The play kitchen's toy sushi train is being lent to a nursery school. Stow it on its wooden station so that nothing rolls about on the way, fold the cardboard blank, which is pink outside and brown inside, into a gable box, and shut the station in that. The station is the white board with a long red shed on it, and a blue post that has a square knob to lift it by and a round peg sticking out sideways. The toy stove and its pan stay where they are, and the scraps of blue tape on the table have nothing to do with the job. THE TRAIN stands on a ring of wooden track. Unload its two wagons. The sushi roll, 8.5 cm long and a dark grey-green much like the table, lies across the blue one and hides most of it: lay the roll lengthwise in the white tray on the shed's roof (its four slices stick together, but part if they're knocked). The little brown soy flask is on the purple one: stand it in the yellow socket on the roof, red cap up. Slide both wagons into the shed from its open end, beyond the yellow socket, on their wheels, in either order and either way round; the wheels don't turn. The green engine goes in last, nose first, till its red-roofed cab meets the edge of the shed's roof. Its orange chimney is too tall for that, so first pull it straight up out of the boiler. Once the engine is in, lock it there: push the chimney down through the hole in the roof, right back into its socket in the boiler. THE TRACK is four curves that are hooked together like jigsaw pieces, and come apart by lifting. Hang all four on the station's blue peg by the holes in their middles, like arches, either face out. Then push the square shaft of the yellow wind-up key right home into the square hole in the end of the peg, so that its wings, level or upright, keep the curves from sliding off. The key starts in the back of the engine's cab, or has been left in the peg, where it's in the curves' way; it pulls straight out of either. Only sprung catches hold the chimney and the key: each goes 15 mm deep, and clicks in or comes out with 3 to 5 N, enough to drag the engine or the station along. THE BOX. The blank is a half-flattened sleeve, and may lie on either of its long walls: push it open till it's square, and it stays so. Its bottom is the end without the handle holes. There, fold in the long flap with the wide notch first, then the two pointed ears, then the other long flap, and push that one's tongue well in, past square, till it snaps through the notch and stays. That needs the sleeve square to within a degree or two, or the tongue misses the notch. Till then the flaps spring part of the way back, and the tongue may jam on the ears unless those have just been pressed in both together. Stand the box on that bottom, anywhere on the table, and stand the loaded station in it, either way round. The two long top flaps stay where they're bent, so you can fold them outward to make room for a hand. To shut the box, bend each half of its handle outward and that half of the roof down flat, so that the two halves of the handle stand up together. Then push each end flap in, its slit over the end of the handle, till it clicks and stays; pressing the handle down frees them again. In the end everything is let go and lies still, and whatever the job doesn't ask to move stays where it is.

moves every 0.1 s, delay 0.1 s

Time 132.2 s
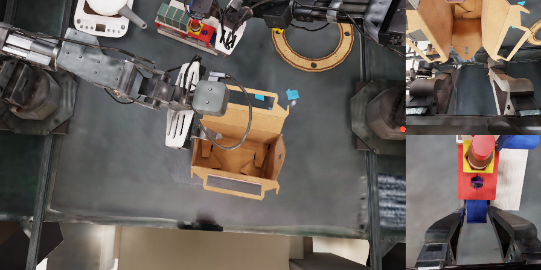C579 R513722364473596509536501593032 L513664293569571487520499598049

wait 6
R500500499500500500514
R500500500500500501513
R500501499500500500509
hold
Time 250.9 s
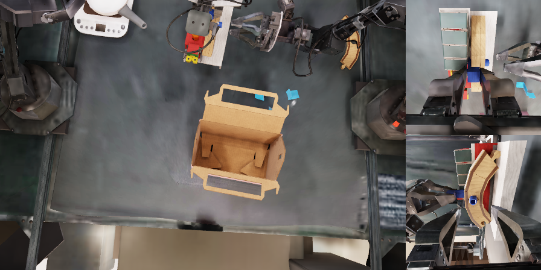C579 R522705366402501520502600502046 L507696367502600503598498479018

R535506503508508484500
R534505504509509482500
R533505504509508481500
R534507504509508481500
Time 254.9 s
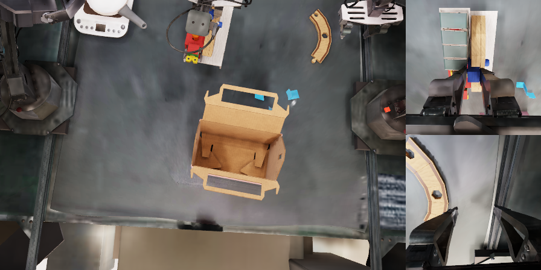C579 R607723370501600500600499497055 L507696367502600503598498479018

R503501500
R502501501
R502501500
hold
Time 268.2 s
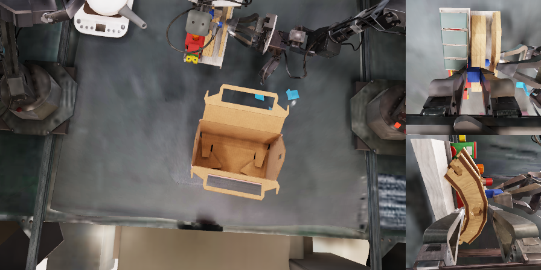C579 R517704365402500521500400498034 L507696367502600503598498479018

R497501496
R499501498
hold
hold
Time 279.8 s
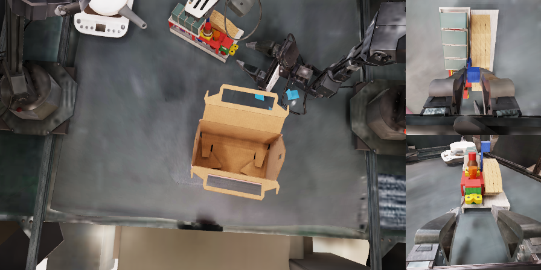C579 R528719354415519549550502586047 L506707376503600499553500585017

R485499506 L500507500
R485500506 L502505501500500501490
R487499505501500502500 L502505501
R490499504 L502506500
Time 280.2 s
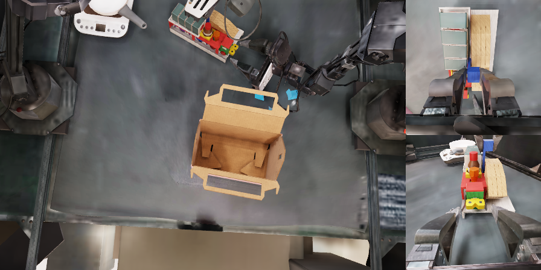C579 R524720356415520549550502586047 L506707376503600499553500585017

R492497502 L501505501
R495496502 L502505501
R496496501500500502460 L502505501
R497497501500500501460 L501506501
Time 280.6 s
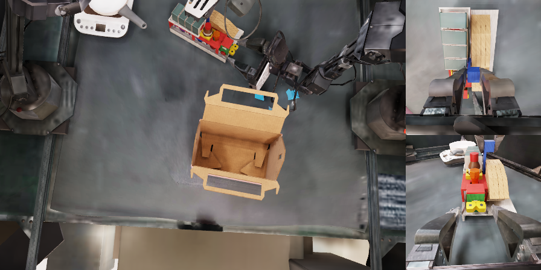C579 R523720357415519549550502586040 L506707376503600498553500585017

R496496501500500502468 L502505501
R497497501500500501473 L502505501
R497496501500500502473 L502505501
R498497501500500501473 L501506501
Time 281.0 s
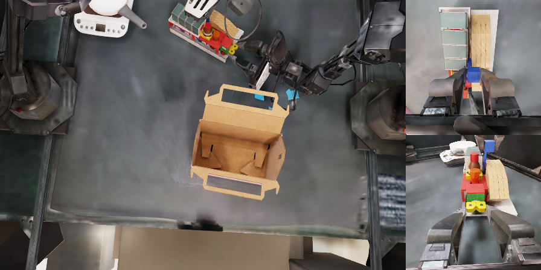C579 R523720357415519549550502586028 L506707376503600498553500585017

R501496498501500502490 L502505501
R505495497 L502505501
R508495495 L501506501
R511497493 L502505501
R513497491 L501506500
R515498490 L501506501
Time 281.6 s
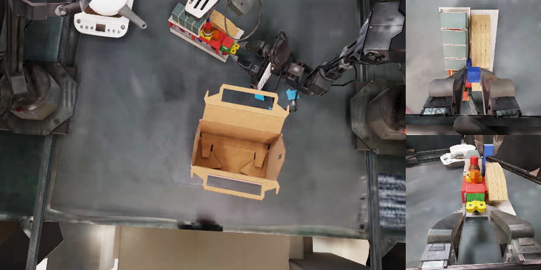C579 R524719356415517550551502586028 L506707376503600498553500585017

R513499491 L499505502
R513499491 L497505502
R512499491 L496505503
R512500492 L496506503
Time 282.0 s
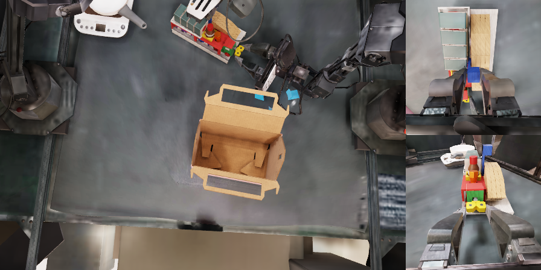C579 R527718355415516550551502586028 L507707375504600499554499584017

R512500491 L497506502
R512500491 L497505502
R511500490 L497505502
R508501492 L497505502
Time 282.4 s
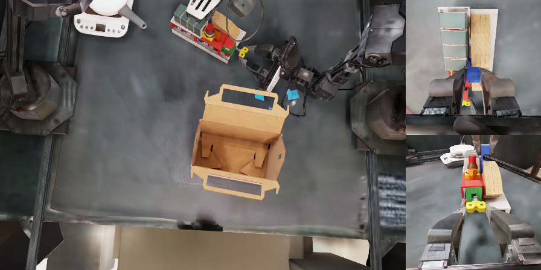C579 R530718354415516550551502586028 L507707375504600499554499584017

R506500494 L497505502
R505501495 L497505502
R505501495 L497505502
R505501495 L497505502
R505501495 L497505502
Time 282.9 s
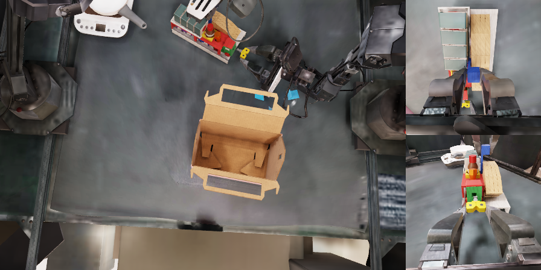C579 R530718353415516550551502586028 L507707375504600499554499584017

R503500495 L497505502
R502500497 L497505502
L497505502
L497505502
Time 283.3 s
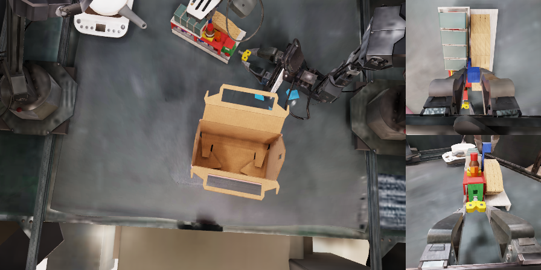C579 R531718352415517550551502586028 L507707375504600499554499584017

L497505502
L497506502
L497505502
R497504502 L497505502
R495509503 L497505502
R493512504 L497505502
R491512506500500499490 L497505502
R492509506 L497505503
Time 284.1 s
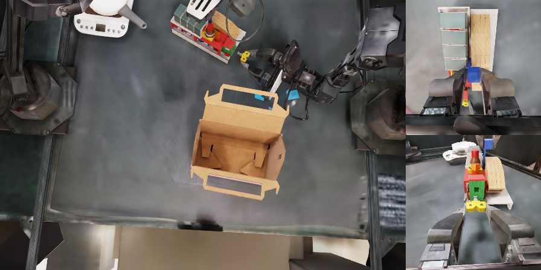C579 R530720352414517549550502587028 L507707375504600499554499584017

R494507507 L497505503
R493504507 L497505502
R494504507 L497505502
R495503506 L497505502
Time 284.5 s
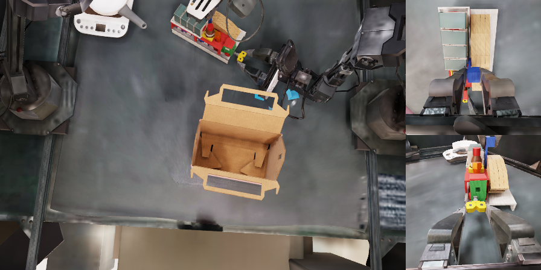C579 R528721352414518549550503587028 L507707375504600499554499584017

R497501505 L497505502
R502500503 L497505502
R505498501501501501490 L497505503
R507497500 L497505502
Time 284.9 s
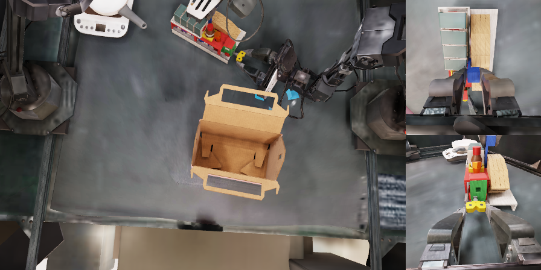C579 R528721353414518549550503587028 L507707375504600499554499584017

R506498500 L497505502
R506501498 L497505502
R506501497 L497505503
R508501496499500499490 L497505502
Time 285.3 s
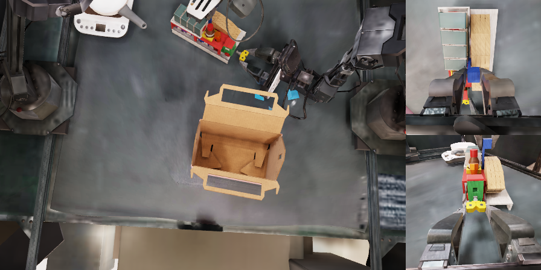C579 R530720352415516550551502586028 L507707375504600499554499584017

R508502495 L497505503
R505500497 L497505502
R502500498 L497505502
L497505502
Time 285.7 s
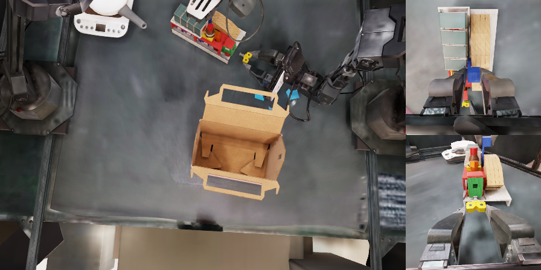C579 R532721351415517549551503586028 L507707375504600499554499584017

L497505502
L497505503
L497505503
L497505502
L497505502
L497505502
L497505502
L497505502
L497505502
L497505502
L497505502
R496502503 L497505502
R493504504500500499490 L497505502
R491506505 L497505502
R490505507 L497505502
R491505508 L497505503
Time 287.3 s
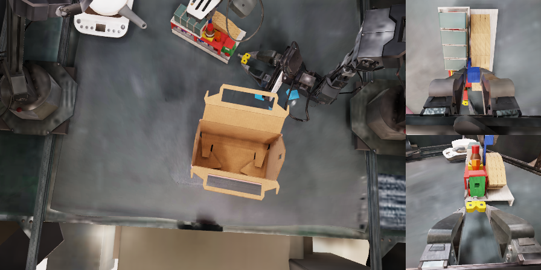C579 R531721351415518549550503587028 L507707375504600499554499584017

R492505508 L497505503
R492504508 L497505502
R492502508 L497506502
R494502507 L497505503
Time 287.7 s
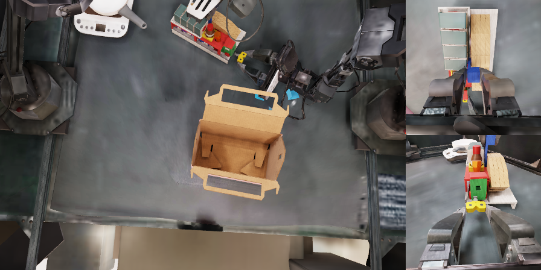C579 R529722352414518548550503587028 L507707375504600499554499584017

R496501507 L497505503
R497501505 L497505502
R497501505 L497505503
R497501505 L497505502
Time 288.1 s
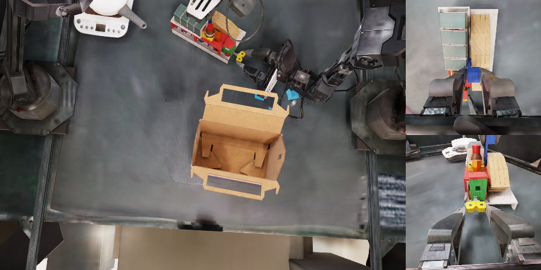C579 R528722353415519548550503587028 L507707375504600499554499584017

R497500505 L497505503
R499502504 L497505503
R499502502 L497505503
L497506502
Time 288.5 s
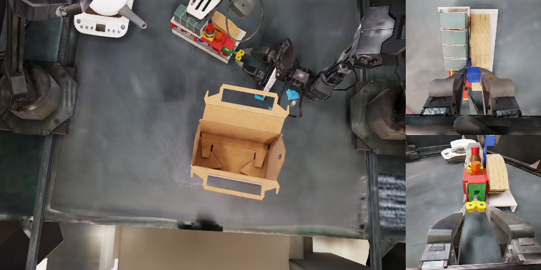C579 R527722354415518549550503586028 L507707375504600499554499584017

L497505502
L497505503
L497505502
L497505502
R511496495501500502490 L497505502
R520491489501500503490 L496505501
R527493484500499501490 L498495500500501501490
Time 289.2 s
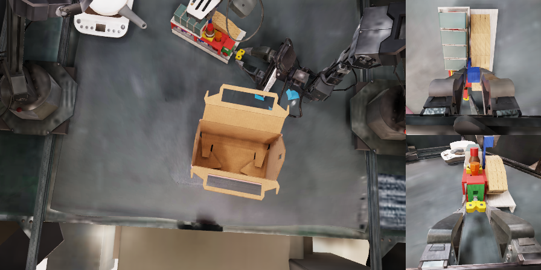C579 R529721354415516550551502586028 L507707375504600499554499584017

R528496480498497499490 L499485498500502500490
R522496492497496498490 L500483498500509499490
R514493503496495498490 L504480498501514497490
R510493511497496499490 L506484499501517497490
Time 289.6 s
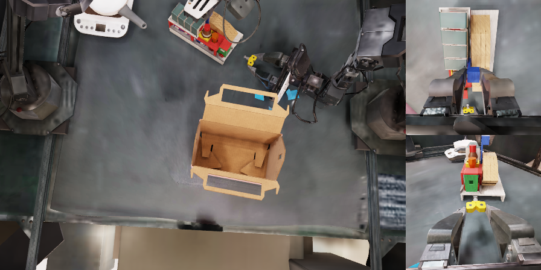C579 R536720350413518547548503588028 L505707375501600498560501580017

R509493511497495499490 L507489498501519497490
R507492507498494499490 L506490499501519497490
R506492507499494499490 L505491498501519497490
R506492506500494499490 L505489497501520497490
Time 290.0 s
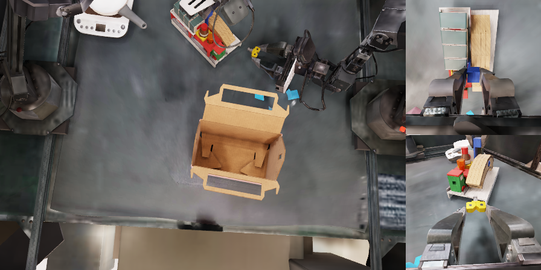C579 R538718355411520542544505590028 L506706375500600497577501564017

R506492506500493498490 L505489497501520497490
R505491505501493498490 L504489496501519498490
R504489505502493499490 L505490496500519498490
R502492502502495500490 L505489495501520498490
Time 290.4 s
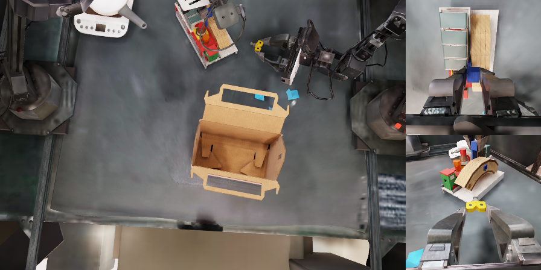C579 R540716358409522535537504593028 L506707374500600497591501542017

R500493501501498501490 L506489496501520497490
R499495499 L506489496501520497490
R498496498 L505489495501520497490
R498497498 L505489495501520497490
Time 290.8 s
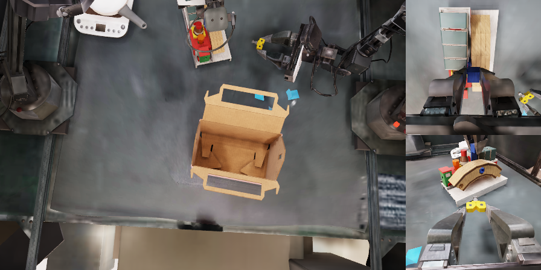C579 R540715358408522534535503594028 L506707373499600497598501518017

R498498499500500500490 L505489495501520497490
R485501502 L504489495501520498490
R472503506 L504488495501520498490
R465502506 L504489496501519498490
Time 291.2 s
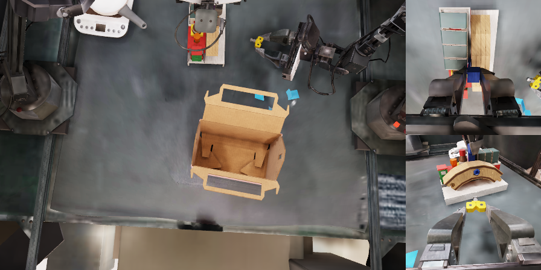C579 R538715360409522535536502593028 L506707372499600497600501492017

R468503505 L505489497501517497490
R474502504 L506489497501513497490
R479502503 L505493497501512498490
R481501502 L503498496501512498490
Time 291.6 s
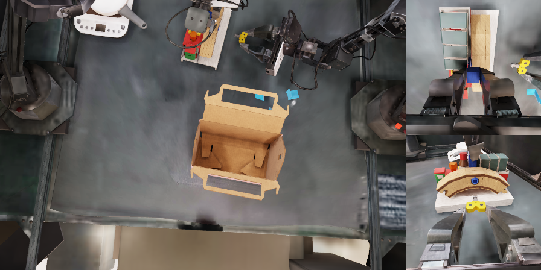C579 R528716364409522535536502593028 L506707372499600497596501473017

R484500501 L503498496501511498490
R487499499 L502499496500505498490
R488499499 L502502497
R489500499499499501490 L501504497
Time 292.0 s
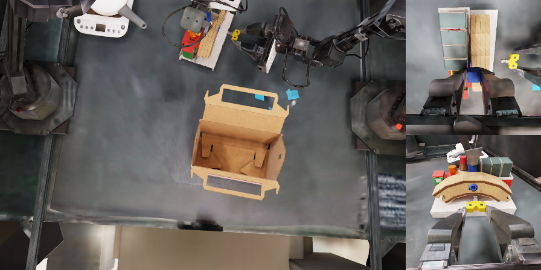C579 R524716365409522535536502593028 L506707371499600498593500464017

R489500499 L501506497500500500490
R490499498 L501508498
R494499497500499502490 L503507498
R496498496 L503507499
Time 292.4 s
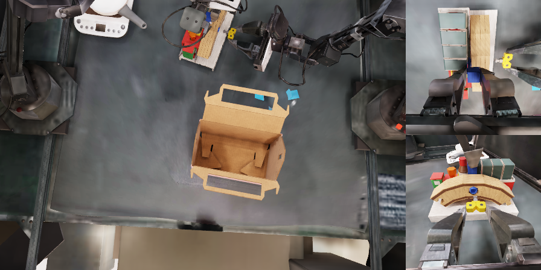C579 R522716366409522534536502593028 L506707371500600498593499464017

R496497496 L503507498
R496497496 L503507499
R496497496 L503507498
R498498497 L503506498
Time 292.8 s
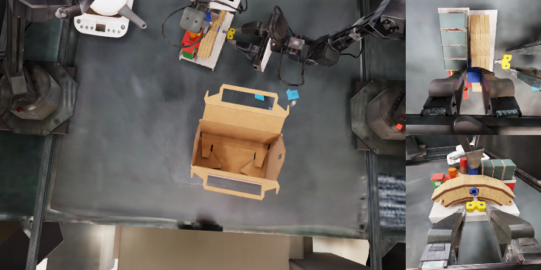C579 R521716366408521534535502594028 L506707371500600498593499464017

R499498498 L503506498
R499498500 L503507498
L503507498
L504506498
L503506498
L503506497
L503507499
L503507498
L503507498
R499500502 L503507498
R498500503 L503507498
R498500504 L503507498
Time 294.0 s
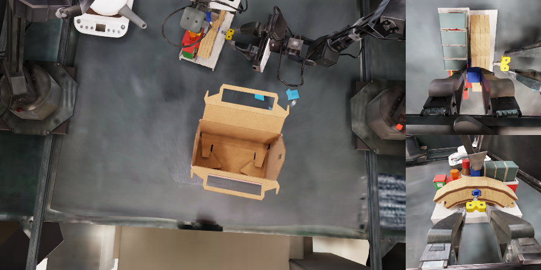C579 R520716366408520534535502594028 L506707371500600498593499464017

R498501503 L503507498
R499501502 L503507498
R500502502 L503507498
R500501502 L503506498
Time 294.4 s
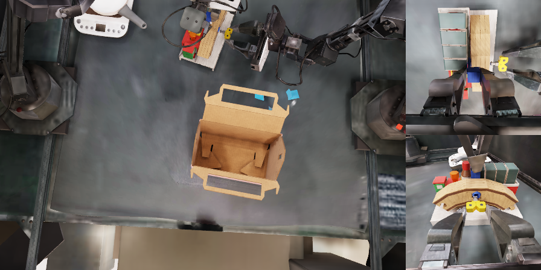C579 R519715366408520533534502594028 L506707371500600498593499464017

R501502502 L503507498
R501502501 L503507498
R501501501 L503507498
R501502500 L503507498
R501502500 L503507498
R501502500 L503507498
L503507498
L502507498
L503507499
L503507498
L503507498
L503507498
R500499502 L503507498
R501500503 L503507498
R501500503 L503507498
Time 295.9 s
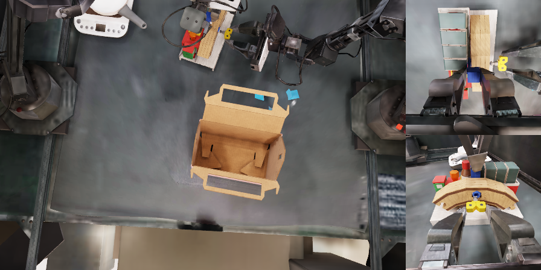C579 R519716366408520533534502594028 L506707371500600498593499464017

R501500502 L503507498
L503507498
L503507498
R498500501 L503507498
R498500501 L503507498
R497500502 L503507498
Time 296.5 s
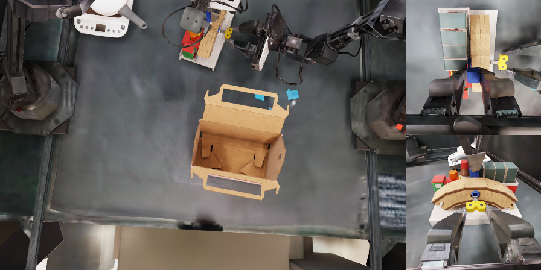C579 R519716367408520533534502594028 L506707371500600498593499464017

R497500501 L503507498
R497500501 L502507498
R497500502 L503507497
R498500501 L503507498
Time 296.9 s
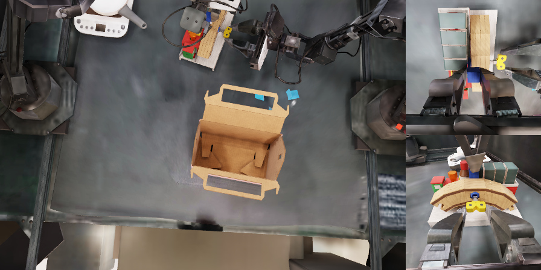C579 R519716367408520533534502594028 L506707371500600498593499464017

R497499501 L503507498
R498500501 L503507498
R498500501 L503507498
R498500501 L503507498
R497499501 L503507498
R498500501 L503507498
R498499501 L503507498
R498499501 L503507498
R497499500 L503507498
R498499501 L503507498
R497499501 L503507498
R498500501 L503507498
R497499501 L503507498
R498499501 L503507497
R498499501 L503507498
R497498501 L503507498
R497497501 L503507498
R498498500 L503507498
R497497500 L503507498
R497498500 L503507498
R497497500 L503507498
R496497501 L503507498
R495498500 L502507498
R495499501 L503507498
R494498501 L503507498
R495497501 L503507497
R496498500 L503507498
R498499499 L503507498
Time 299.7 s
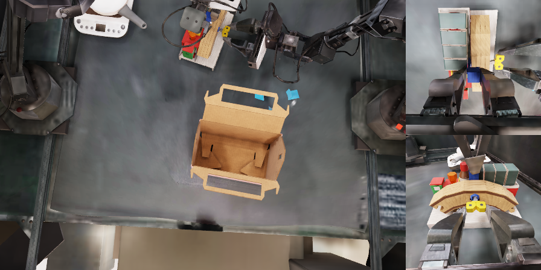C579 R518716368408520533534502594028 L506707371500600498593500464017

R499499499 L503507498
L504507497
L503507497
L503507498
L503507498
L503507498
L503507498
L503507498
L503507498
L503507498
L503507497
L503507498
L503507498
R499501499 L503507498
R498500499 L504507497
R496500500 L503507497
R495500501 L503507497
R494502501 L503507498
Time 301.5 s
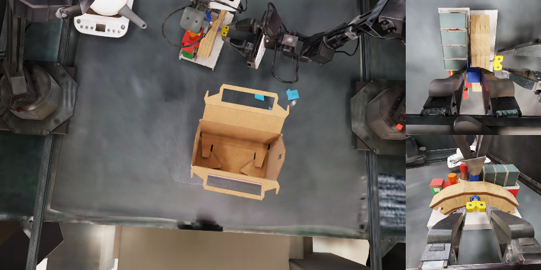C579 R517715368408520534535502594028 L506707371500600498593500464017

R493501501 L503507498
R493501502 L503507498
R492500502 L503507498
R494500501 L503507497
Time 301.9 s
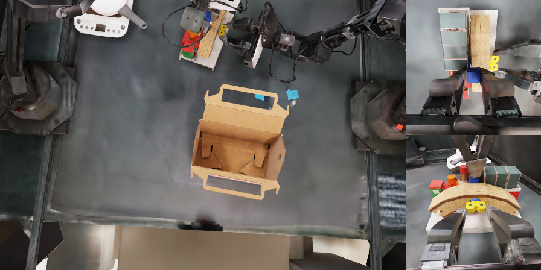C579 R515716368408520534535502594028 L506707371500600498593500464017

R495500501 L503507498
R495500501 L504507497
R495499501 L503507497
R495500501 L504507497
R495499501 L504507496
R496500501 L504507497
R495499500 L503506498
R495499501 L504507497
R495499501 L503507497
R495500501 L504507497
R495499501 L504507497
R495500500 L503507498
R496500501 L504507497
R495499501 L504507496
R496500501 L503507498
R495498501 L504507497
R496500501 L504507497
R495498501 L504507497
R495499500 L504507497
R495499501 L503507498
R496500501 L504507497
R495500500 L504507497
R496500501 L504507497
R496500501 L504506497
R496499501 L504506497
R496500501 L504507497
R498500500500500500515 L503507497
R501500499500500500515 L503508497
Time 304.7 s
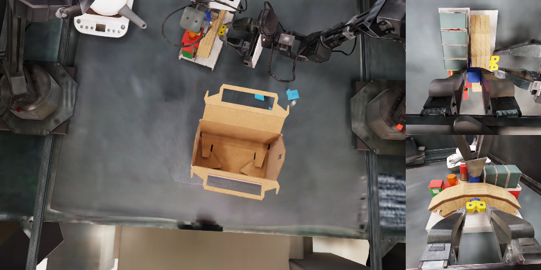C579 R515716369408520534535502594028 L506707372499600498593500464017

R501500499500500500512 L502499501500500499490
L503490505501499497490
R506499497 L503491504501499497490
R512498497 L504492503
